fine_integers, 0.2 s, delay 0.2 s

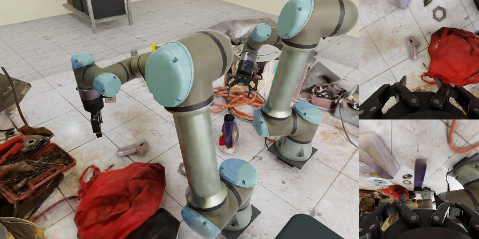R 294 -174 229, -35 72 -60, -91 -42 2, 87. L 553 405 198, 0 0 -100, -87 50 0, 87. Camera -252 719 884, 57 -54 -62, -68 -73 1
29362,-17406,22900,-20661,13359,10505,8750,55272,40520,19767,15678,-27202,6,8747

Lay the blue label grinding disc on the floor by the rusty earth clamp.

33784,-15185,18295,-26439,10466,7453,8752,55272,40520,19767,15677,-27196,-24,8760
